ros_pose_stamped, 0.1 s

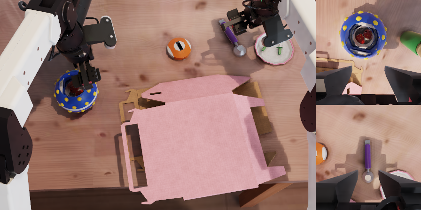R 544 -209 96, 32 12 -94, 37 -93 0, 39. L 413 171 120, 3 -11 -99, 97 24 1, 61. Camera -2 29 885, 39 -2 -92, -4 -100 0
right_pose: {position: {x: 0.5443, y: -0.2088, z: 0.0958}, orientation: {x: -0.967, y: -0.186, z: -0.170, w: 0.031}}
right_gripper: {position: 0.0386}
left_pose: {position: {x: 0.4133, y: 0.1705, z: 0.1204}, orientation: {x: 0.617, y: 0.785, z: -0.032, w: 0.047}}
left_gripper: {position: 0.0613}

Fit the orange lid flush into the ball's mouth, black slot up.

right_pose: {position: {x: 0.5443, y: -0.2088, z: 0.0957}, orientation: {x: -0.967, y: -0.186, z: -0.170, w: 0.031}}
right_gripper: {position: 0.0395}
left_pose: {position: {x: 0.4313, y: 0.1355, z: 0.1181}, orientation: {x: 0.600, y: 0.793, z: -0.062, w: 0.088}}
left_gripper: {position: 0.0669}
